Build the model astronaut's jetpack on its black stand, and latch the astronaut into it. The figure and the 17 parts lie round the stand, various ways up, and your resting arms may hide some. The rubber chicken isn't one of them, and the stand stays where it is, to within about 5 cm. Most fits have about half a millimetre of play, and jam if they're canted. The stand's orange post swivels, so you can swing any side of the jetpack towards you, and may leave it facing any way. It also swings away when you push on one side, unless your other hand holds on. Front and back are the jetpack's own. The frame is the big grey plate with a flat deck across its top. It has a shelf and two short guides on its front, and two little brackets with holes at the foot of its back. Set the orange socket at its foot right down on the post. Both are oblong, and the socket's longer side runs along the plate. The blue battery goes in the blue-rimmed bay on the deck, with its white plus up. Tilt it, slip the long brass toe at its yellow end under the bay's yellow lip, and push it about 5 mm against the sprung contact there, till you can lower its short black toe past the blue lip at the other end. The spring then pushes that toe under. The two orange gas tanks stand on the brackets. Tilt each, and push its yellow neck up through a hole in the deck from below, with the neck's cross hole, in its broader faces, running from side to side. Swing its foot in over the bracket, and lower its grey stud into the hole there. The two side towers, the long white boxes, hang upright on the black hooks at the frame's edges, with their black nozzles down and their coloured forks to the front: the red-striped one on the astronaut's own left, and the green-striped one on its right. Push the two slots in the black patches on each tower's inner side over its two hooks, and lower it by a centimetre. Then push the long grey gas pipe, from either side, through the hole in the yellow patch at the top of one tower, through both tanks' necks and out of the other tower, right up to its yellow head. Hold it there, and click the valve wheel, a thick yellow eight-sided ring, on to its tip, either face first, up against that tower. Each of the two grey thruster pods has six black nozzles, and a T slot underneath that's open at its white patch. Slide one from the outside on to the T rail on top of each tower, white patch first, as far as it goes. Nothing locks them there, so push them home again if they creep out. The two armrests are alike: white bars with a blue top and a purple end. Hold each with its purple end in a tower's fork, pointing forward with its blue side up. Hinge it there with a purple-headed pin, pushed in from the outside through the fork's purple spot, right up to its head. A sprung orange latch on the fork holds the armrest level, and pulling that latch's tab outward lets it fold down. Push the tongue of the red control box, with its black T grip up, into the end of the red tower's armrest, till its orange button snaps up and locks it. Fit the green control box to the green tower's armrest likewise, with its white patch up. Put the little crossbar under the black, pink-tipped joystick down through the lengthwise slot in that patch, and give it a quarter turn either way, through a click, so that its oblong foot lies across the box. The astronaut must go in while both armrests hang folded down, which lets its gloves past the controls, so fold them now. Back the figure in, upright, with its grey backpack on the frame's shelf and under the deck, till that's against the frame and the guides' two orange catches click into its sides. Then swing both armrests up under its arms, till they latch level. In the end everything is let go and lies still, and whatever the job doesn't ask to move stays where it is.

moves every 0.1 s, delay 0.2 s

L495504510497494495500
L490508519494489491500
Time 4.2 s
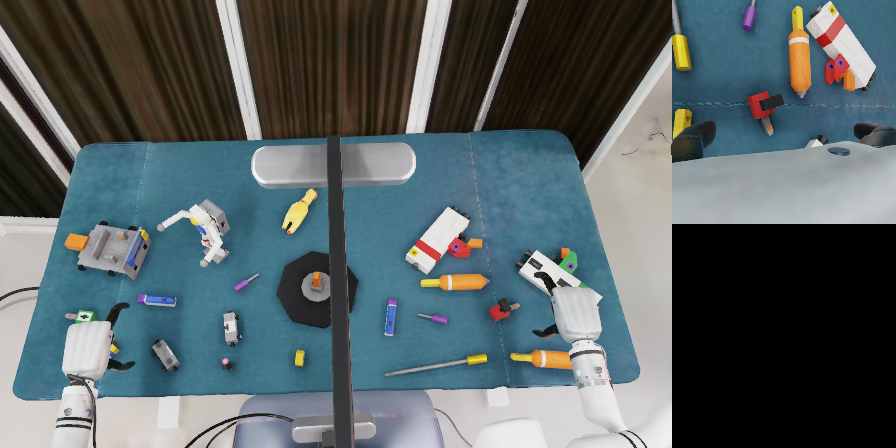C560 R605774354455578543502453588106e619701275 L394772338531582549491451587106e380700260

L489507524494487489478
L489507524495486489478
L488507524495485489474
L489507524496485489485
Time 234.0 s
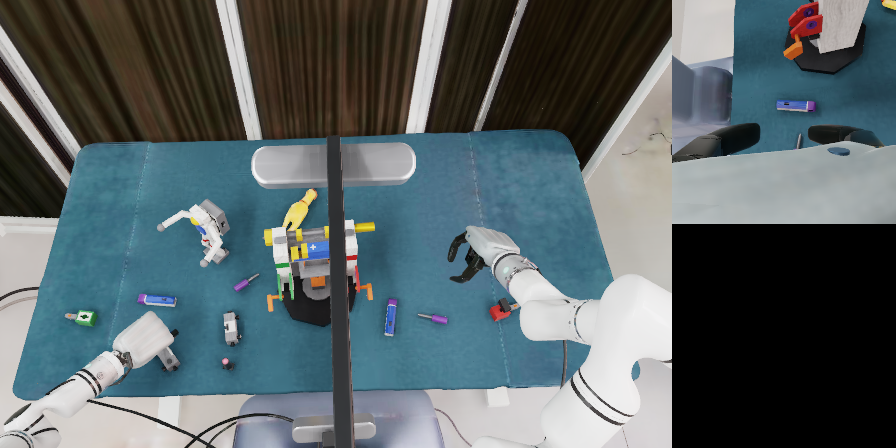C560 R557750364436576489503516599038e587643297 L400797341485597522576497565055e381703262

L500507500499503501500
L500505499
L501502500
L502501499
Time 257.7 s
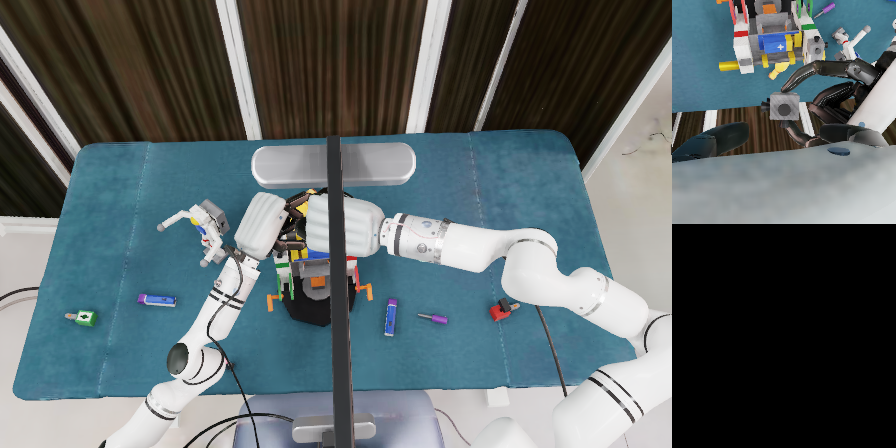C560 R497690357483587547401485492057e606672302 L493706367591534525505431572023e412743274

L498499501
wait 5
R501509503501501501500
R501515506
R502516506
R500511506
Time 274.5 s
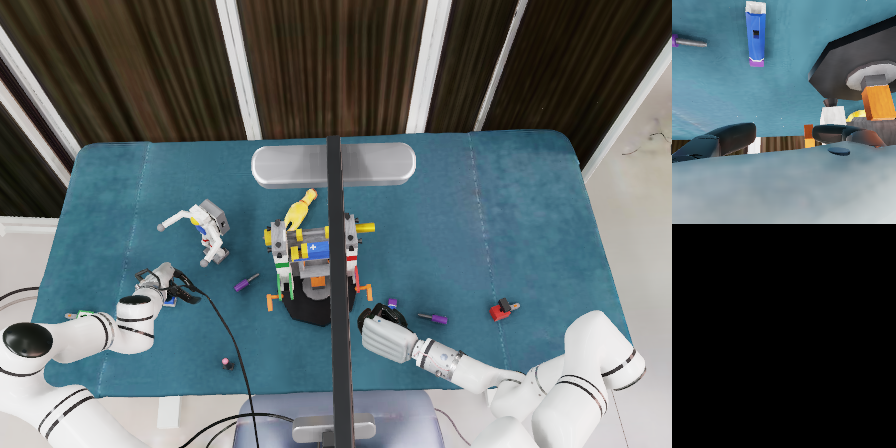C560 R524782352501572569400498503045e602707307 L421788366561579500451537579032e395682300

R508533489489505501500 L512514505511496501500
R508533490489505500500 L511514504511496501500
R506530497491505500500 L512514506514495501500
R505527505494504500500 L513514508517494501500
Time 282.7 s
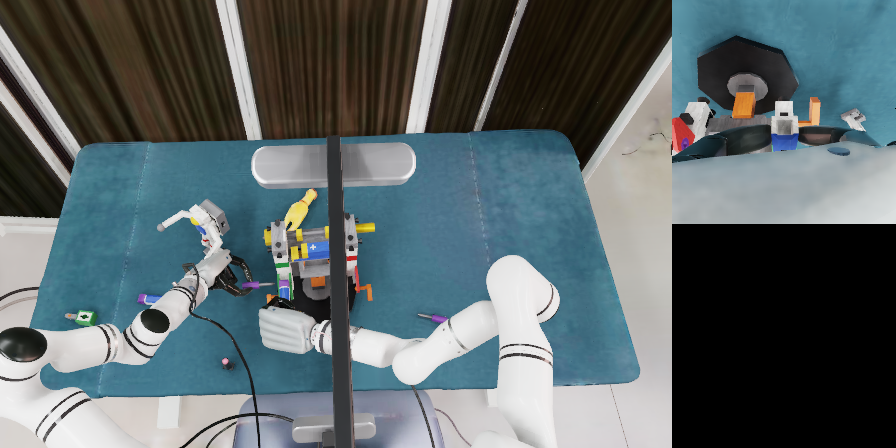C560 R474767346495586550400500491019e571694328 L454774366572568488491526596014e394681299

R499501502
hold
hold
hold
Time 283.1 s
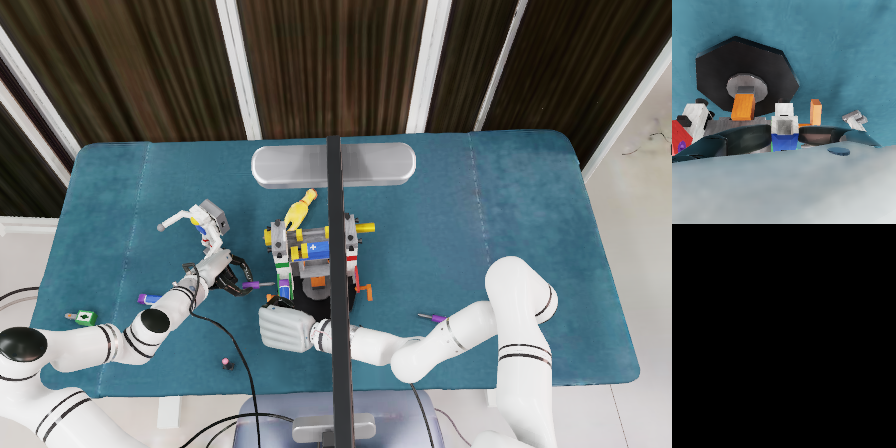C560 R474768347495586550400500491019e571695328 L454774366572568488491526596014e394681299

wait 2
R500501504501500501490
R500503506502500501490
R500503504
R501503501
R502503501
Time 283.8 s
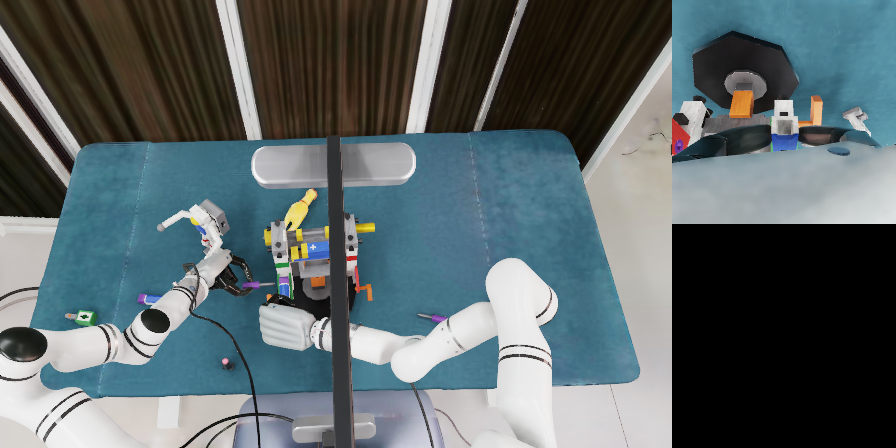C560 R474768349495586552400499491019e571697327 L454774366572568488491526596014e394681299

R500503501
R497504501
R498504501
R501504500
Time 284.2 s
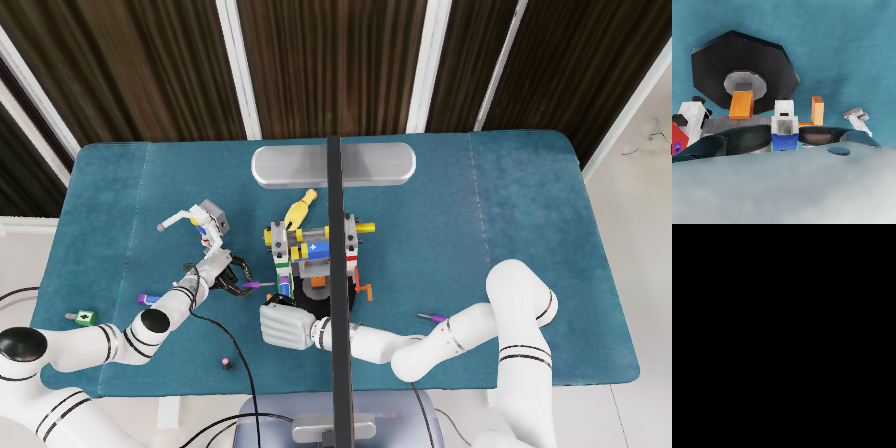C560 R474769349495585552400499491019e571698327 L454774366572568488491526596014e394681299

R501502500
hold
hold
hold
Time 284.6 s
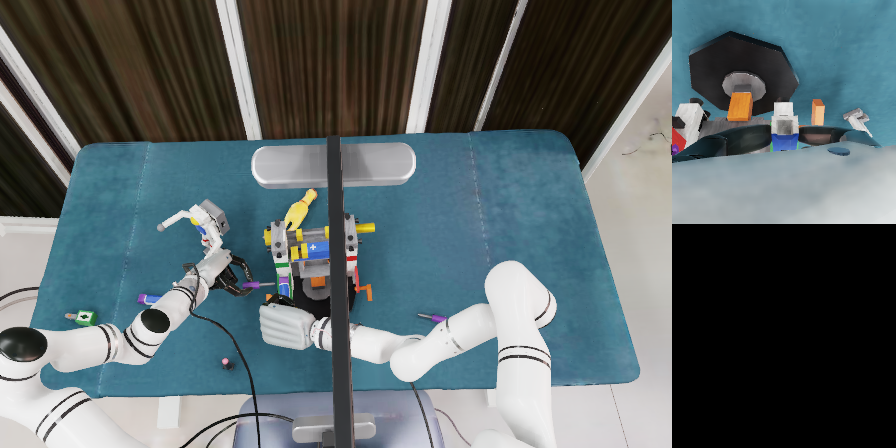C560 R474770349494585552400499491019e571699327 L454774366572568488491526596014e394681299

R500504501
R500506503501501501490
R501505503
R500505502
R499506503
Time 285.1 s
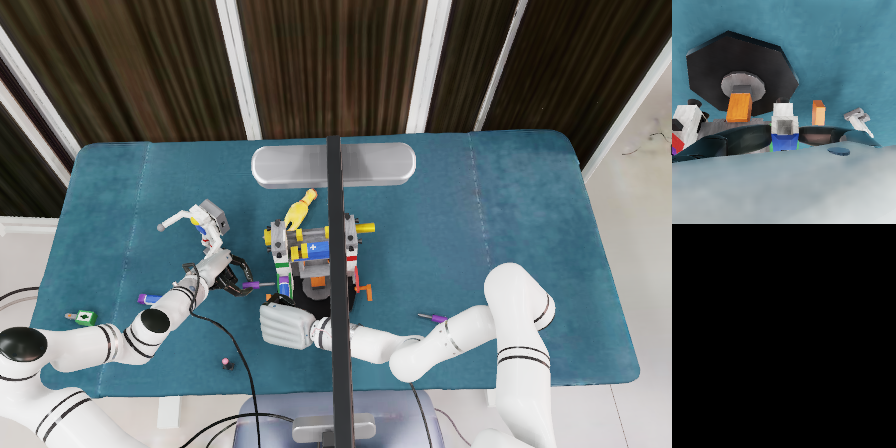C560 R474772350494585552400499491019e571700327 L454774366572568488491526596014e394681299

R498506502
R500505501
R501505500
R501503499
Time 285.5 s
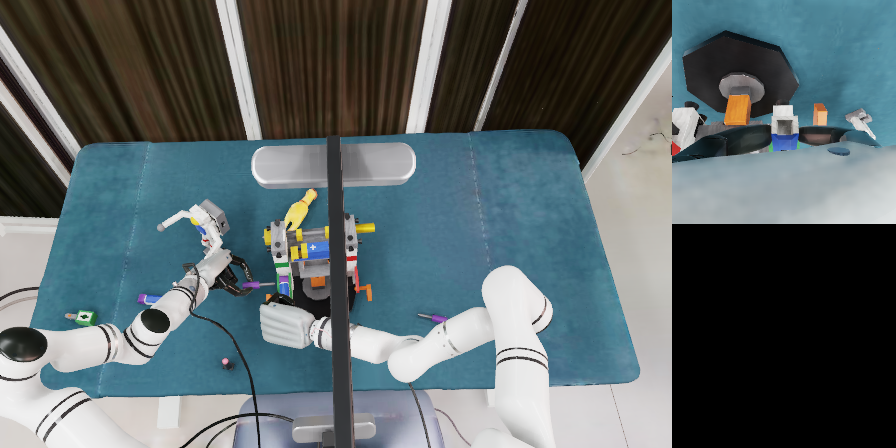C560 R473774351494585553400498492019e571702326 L454774366572568488491526596014e394681299

hold
hold
hold
hold
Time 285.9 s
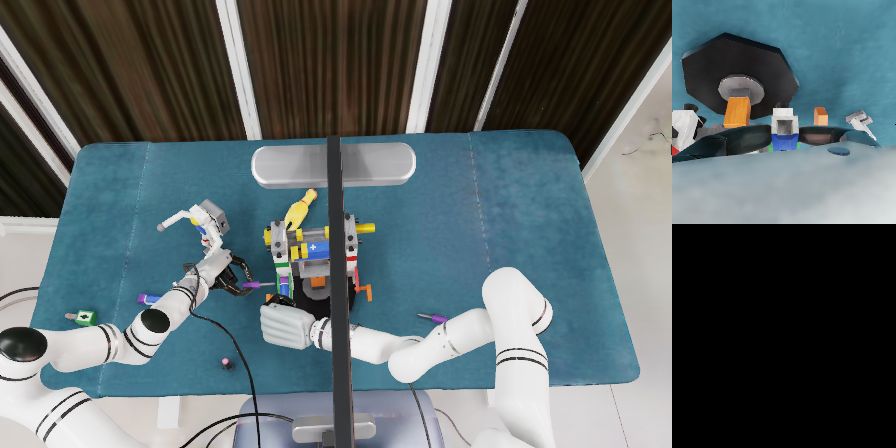C560 R473775351494585552400498491019e571703326 L454774366572568488491526596014e394681299

hold
L501501501
L501501502501500499492
L501501502
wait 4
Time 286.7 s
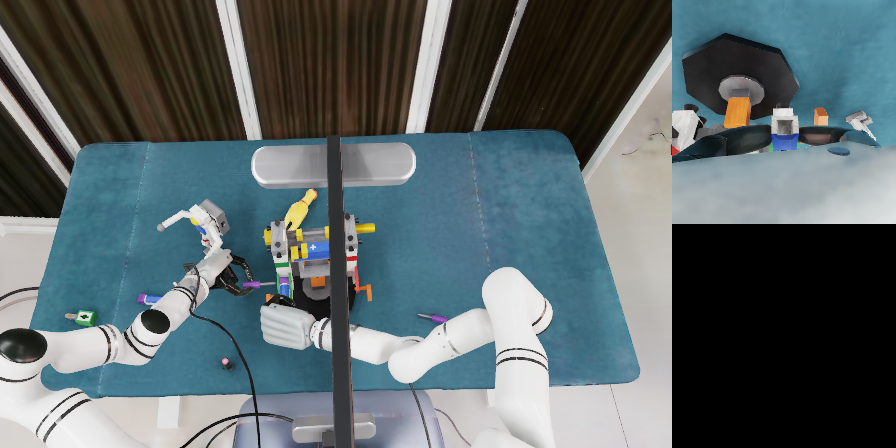C560 R473775351494585552400498491019e571703326 L454775366573568489491525596014e394682299

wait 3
R500499501498500500490
R500499501497500499490
R499499501 L502499500
R499500499 L504499500
R500499499498500500490 L506500500
R500498500496500500490 L506501499
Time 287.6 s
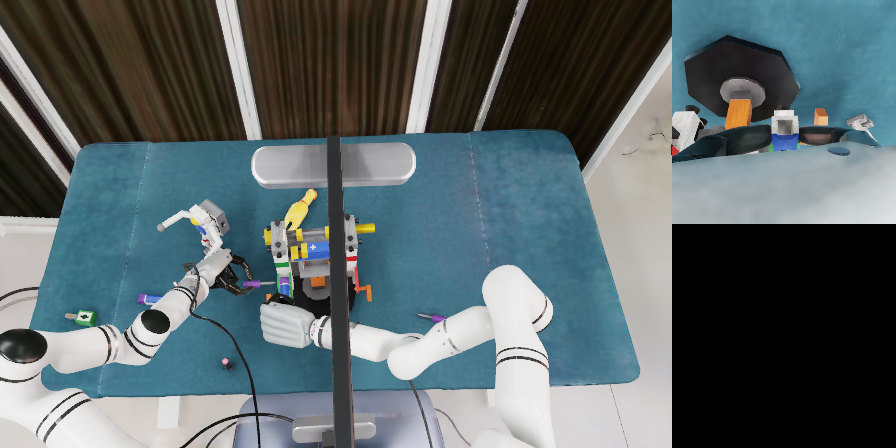C560 R474775351495586550400499491019e571702327 L454774367573568489491525596014e394682299

R499498501497500500490 L505501498
R499499502 L505500498
R499501501502500501490 L505500498
R499501501505500501490 L506500498
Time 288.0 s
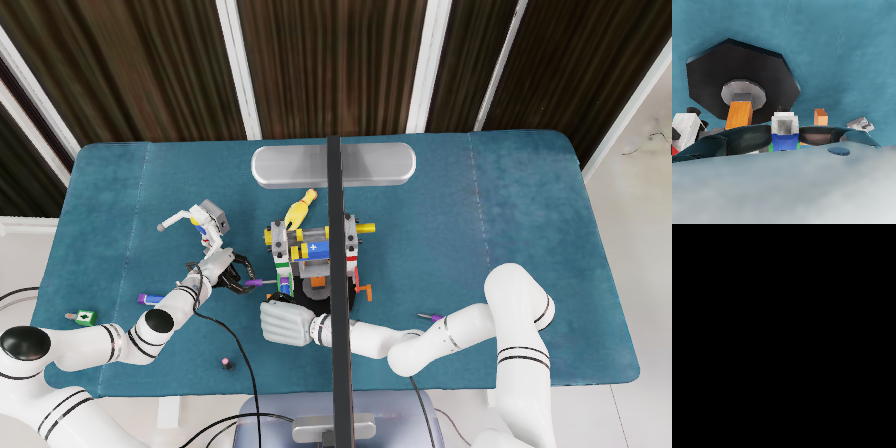C560 R474774351495588548400499492019e571701327 L455774367573568490490525596014e395682300

R499502499505500500490 L506500497
L507500497
R499500498499500501490 L508500497
R499499498496500500490 L508500497
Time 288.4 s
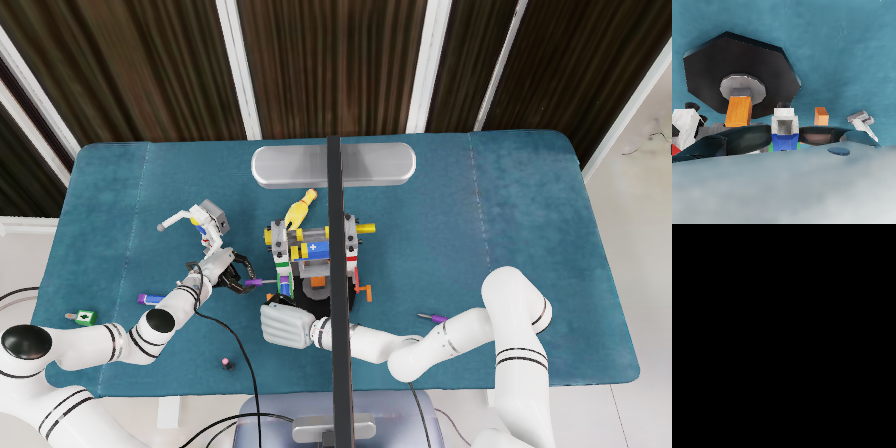C560 R474775352495585553400499492019e571703326 L455774367572568490490525596014e395682300

R499498498494500500490 L509500497
R499498499494499500490 L510500497
L510499496
R499500500501499500490 L511499496
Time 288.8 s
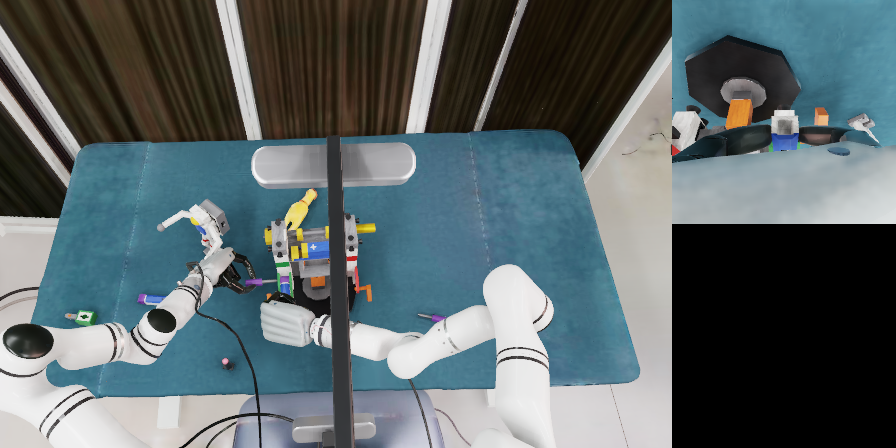C560 R474774352495587549400499492019e571702327 L455775368572569490489525596014e395682300

L512498496
R498500499503500500490 L513497495499502498492
L513497495499503498492
R498500498 L512497495499503498492
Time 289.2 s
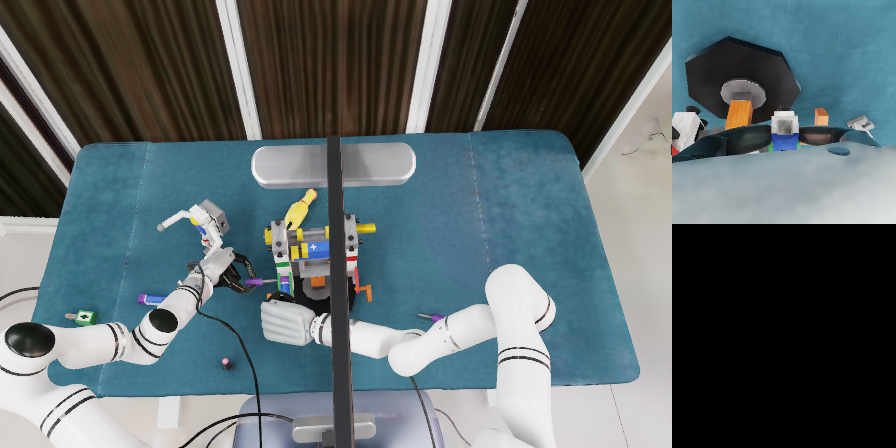C560 R474774352495587549400499491019e572701327 L455775368572569491488525596014e396682301

R498500498 L512497495499503498492
R498500499 L512497495499503499492
L512497495499503499492
L512497495500503498492
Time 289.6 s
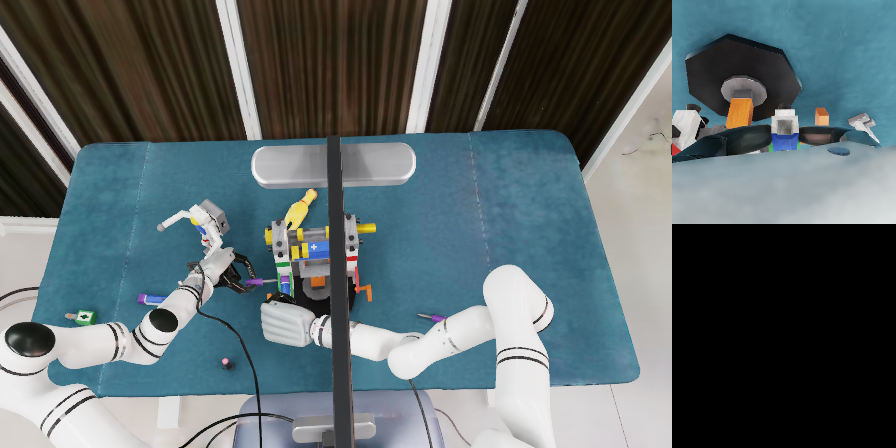C560 R474775352495586550400499492019e571702327 L455775368572569491488525596014e396682301

L512498495500503498492
L513498495499503498492
L513498495499503498492
L513497495499503498492
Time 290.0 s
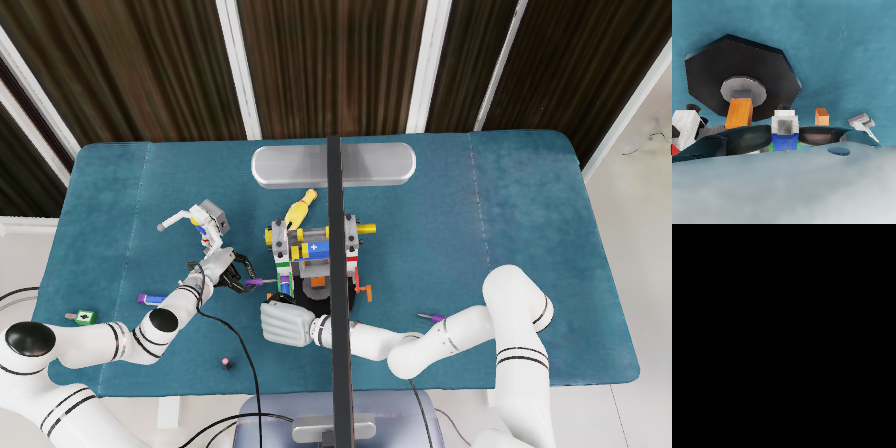C560 R474775352495586550400499492019e571702327 L455775368572569491488525596014e396681301

L513497495499503498492
L513497495499503498492
L513497495500503498492
L508498496500502498492
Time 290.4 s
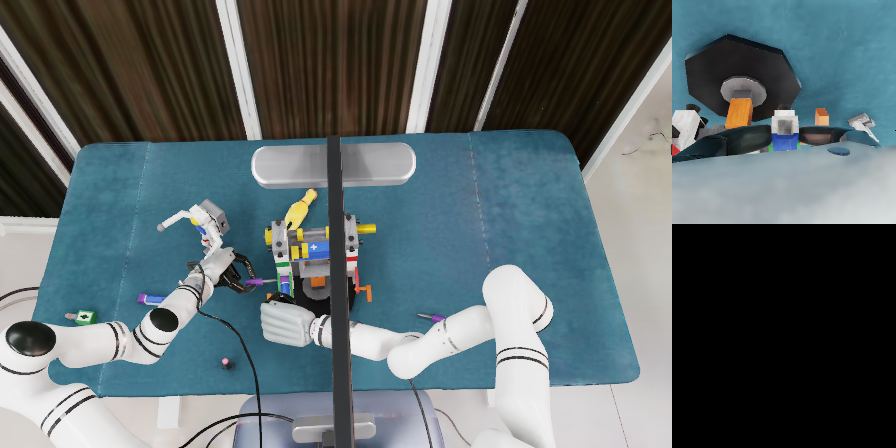C560 R474775352495586550400499492019e571702327 L455775368572569491488525596014e396681301

L504498496
L502499496
L501499498499501499492
L498499499
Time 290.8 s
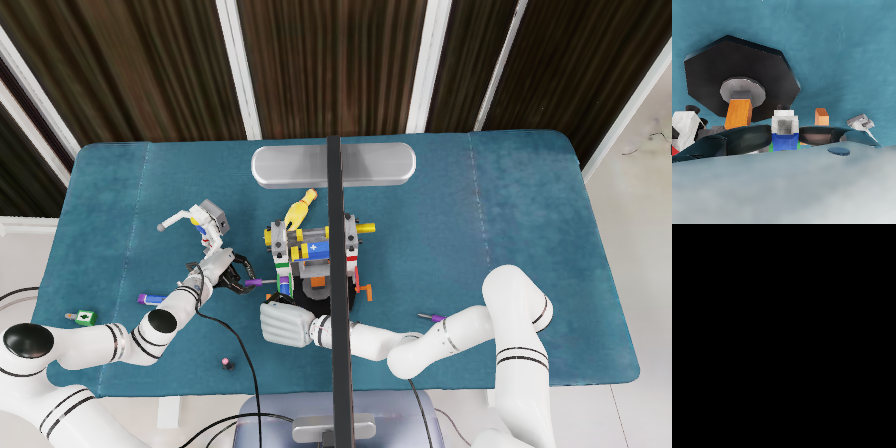C560 R474775351495586550400499492019e571702327 L455775367572569491489525596014e395682300

L496499500
L494500500500500501492
L496500502
L498500502
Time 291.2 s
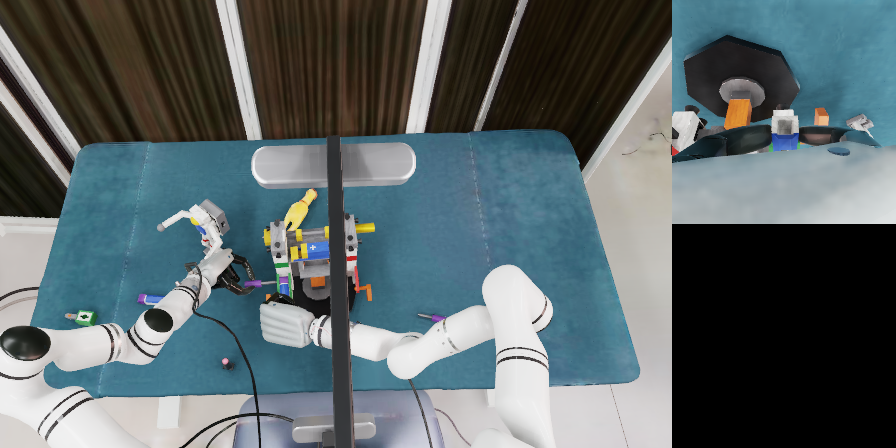C560 R473775351495586550400499491019e571702327 L454775367573568489490526596014e395682300

hold
hold
hold
hold
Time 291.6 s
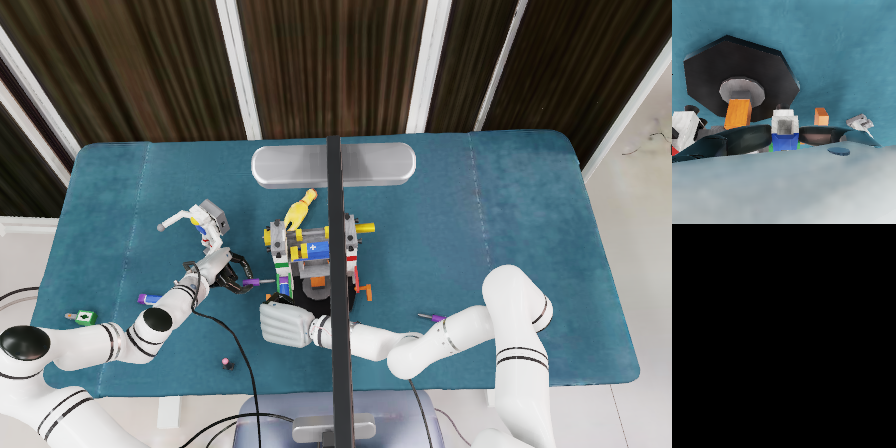C560 R473775351495586550400499491019e571702327 L454775367572568490489525596014e395681299

hold
hold
L501500498
L502500495500501499492
L502500496
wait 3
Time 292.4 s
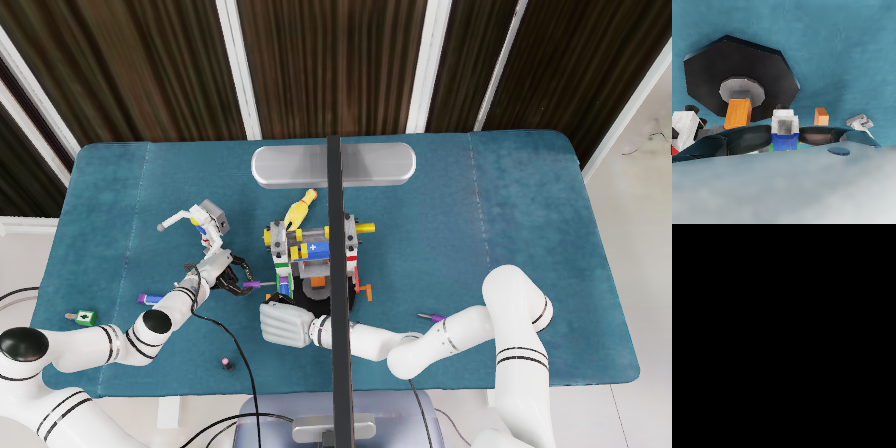C560 R473775351495586550400499491019e571702327 L454775366572568489490526596014e394682299

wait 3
L502500499
L503500499
L504500500
L505499500
L505500499
L503501498
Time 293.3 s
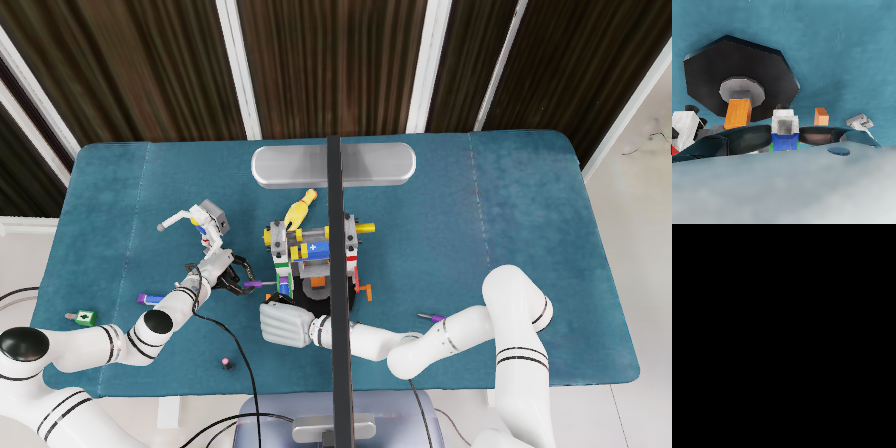C560 R473775351495586550400499491019e571702327 L455774366573568489490525596014e394682299

L503501499
L503501499
L502501499
hold
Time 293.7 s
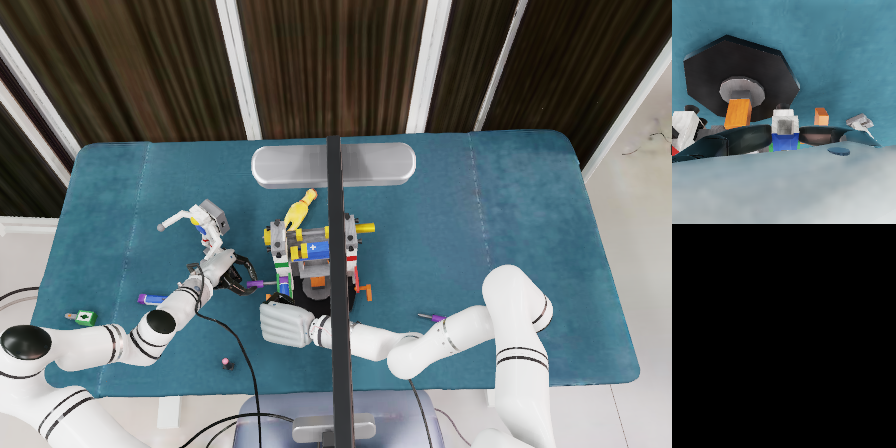C560 R473775351495586550400499491019e571702327 L456774366573568489490525596014e395682300

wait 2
R500499499497500500490 L501501500
R500499498495500500490 L502500500
R500499499498500500490
L502500500
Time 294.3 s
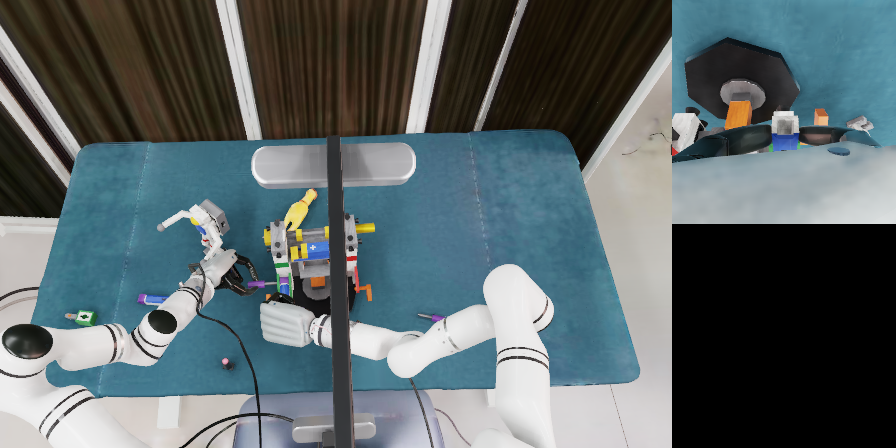C560 R473774351495588548400499492019e571701327 L457774366573568489490526596014e395682300

R500500499498500500490 L502500500
R500499499495500500490 L503500499
R500498501 L502500499
R500500502500500500490 L503500500
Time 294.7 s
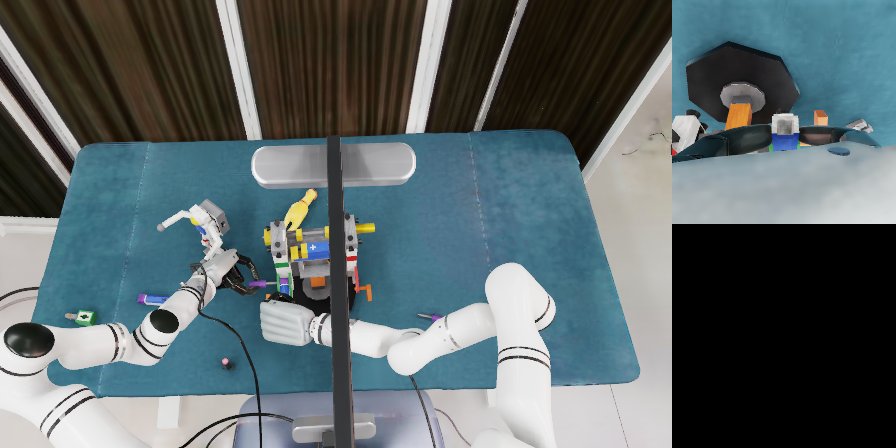C560 R474774351495589545400499492019e572700327 L457774366573568489490526596014e396682301

R500502501503500500490 L503500500
R500502500506500500490 L503500499
R500502499505500500490 L503500499
L504500498
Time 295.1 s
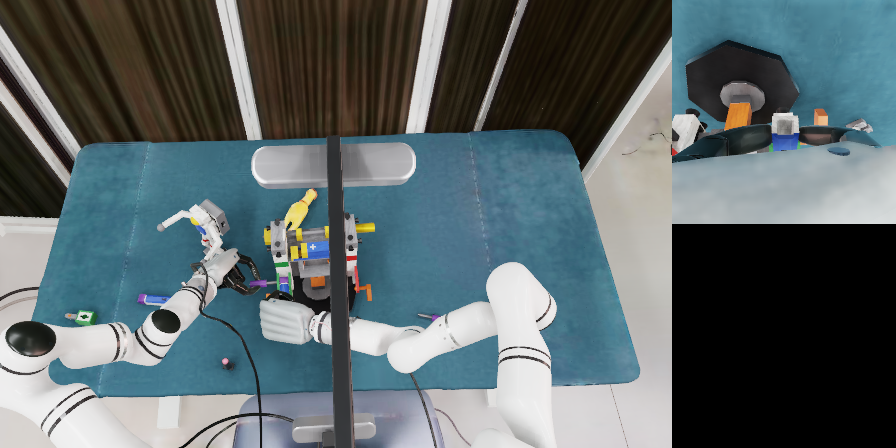C560 R473774351495588547400499491019e572700327 L458774367573568490490525596014e396682301

R500500499499500500490 L503500499
R500499500496500500490 L503500499
R500499500497500500490 L503500499
L502500499
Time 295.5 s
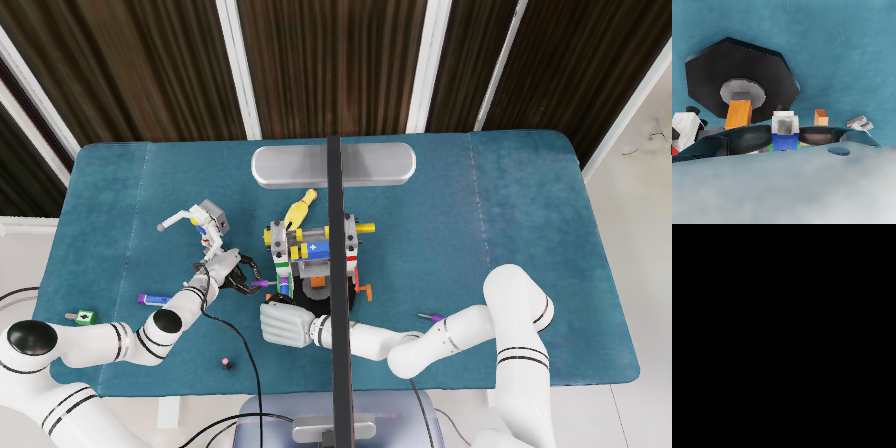C560 R473774351495587548400499491019e571701327 L458774366573568489490525596014e396681302

hold
hold
L503499499
R500500501498500500490 L505497499500500498492
R500500500499500500490 L508498500
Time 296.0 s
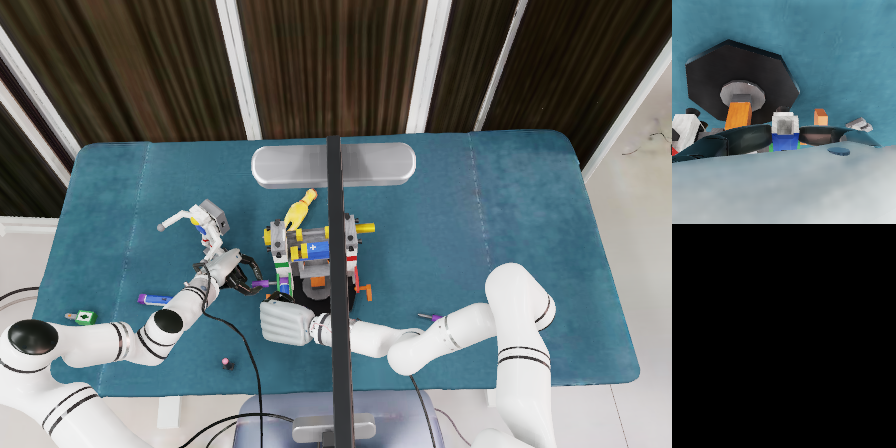C560 R473774351495588547400499491019e572700327 L459774366573568490490525596014e397682302

L511499502
R500500499498500500490 L513501501
R500499500495500500490 L511502500
R500499501497500500490 L510500498
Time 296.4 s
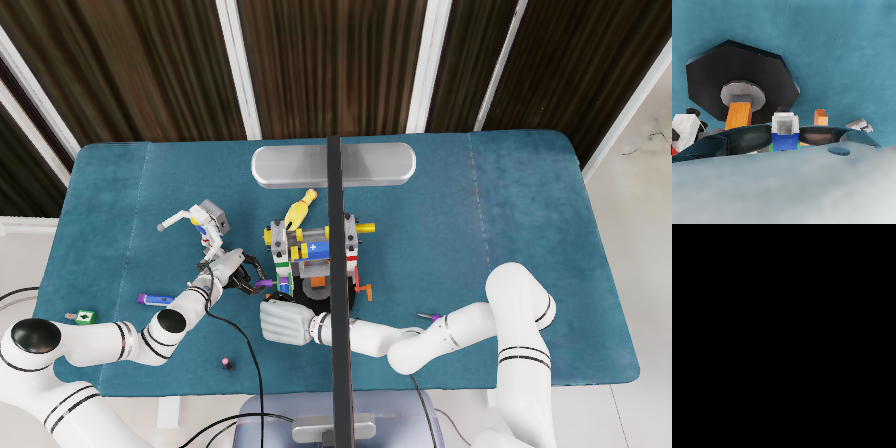C560 R473774351495589546400499491019e572700327 L461774367574567490490526596014e397682303

R500499501 L512498495
L509498495
R500501501503500500490 L508498496
R500502501505500500490 L508496497
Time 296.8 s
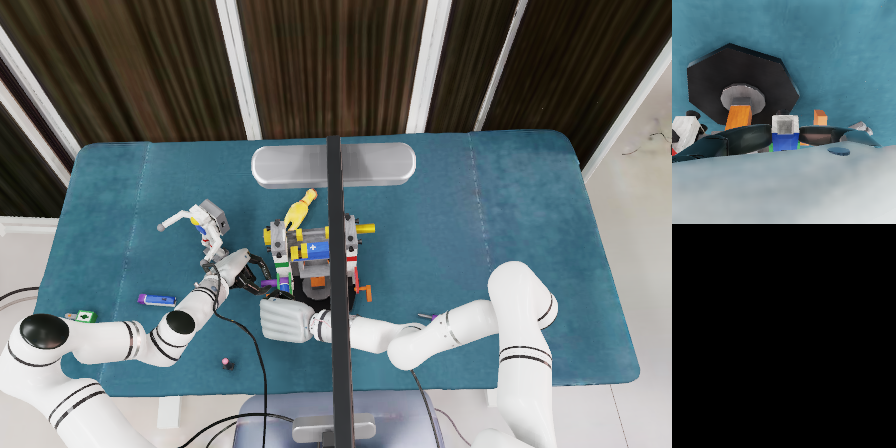C560 R474774351495590543400499491019e572699327 L463774367573568491489525596014e399683304

R500501500504501501490 L507497498
R500500499503501501490 L507498499
R499499499499500500490 L507501498
R499498499496500500490 L506502498
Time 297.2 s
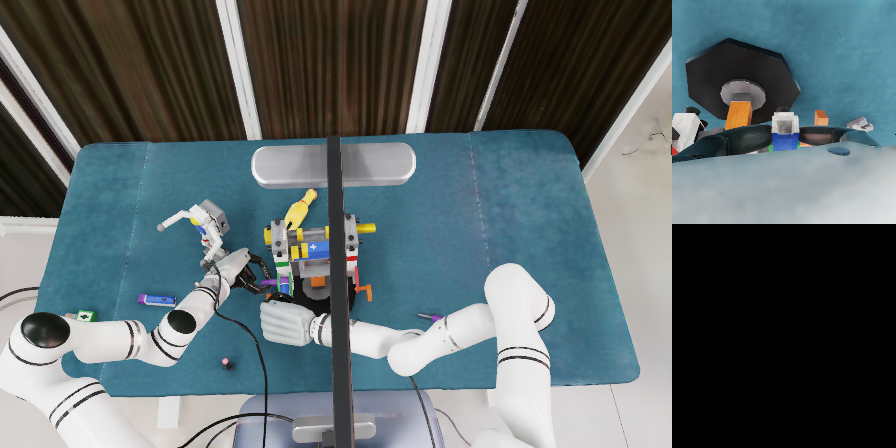C560 R474775351495587548400499491019e571701327 L464774367573568491489525596014e399682305

R499498499497500500490 L503501498
L501500498
R499499500 L498499498
L498499498
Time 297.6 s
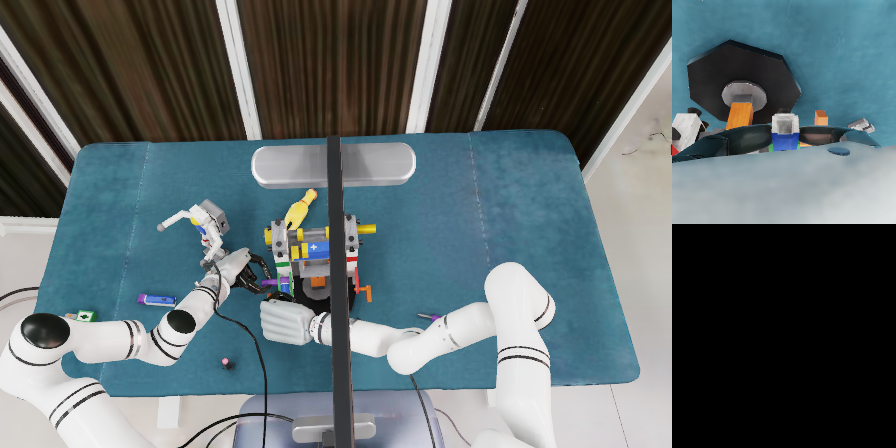C560 R474774351496588546400500492019e571700327 L464774367573567491489525596014e399683305

hold
hold
hold
hold
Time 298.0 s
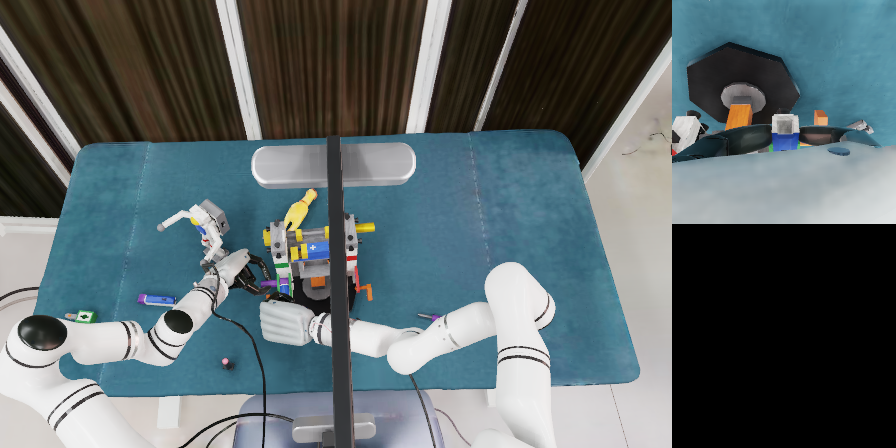C560 R473774351495589546400499491019e571700327 L463774367574567490490526596014e398683304

R500499501500500501534
R500499501500500501534
R500499501500500500521
R500502497499500499506
R500502497
R500502498
